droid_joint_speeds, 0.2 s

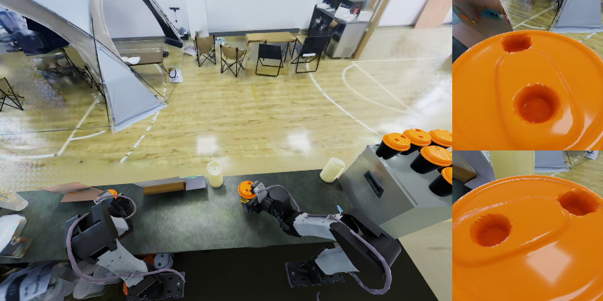R joints 31 85 21 40 -8 -3, 308 -90 89, 69 61 -39, 65 -76 -2, 73. L joints 34 108 31 54 -7 -3, 344 574 46, 68 62 -39, 68 -74 -1, 68. Camera -61 28 850, 65 -3 -76, -7 -100 -2

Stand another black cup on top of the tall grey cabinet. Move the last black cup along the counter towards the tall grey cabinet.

[-0.01, 0.00, 0.01, -0.03, -0.01, 0.02, 0.24, -0.01, 0.00, 0.01, -0.01, -0.01, 0.00, 0.30]
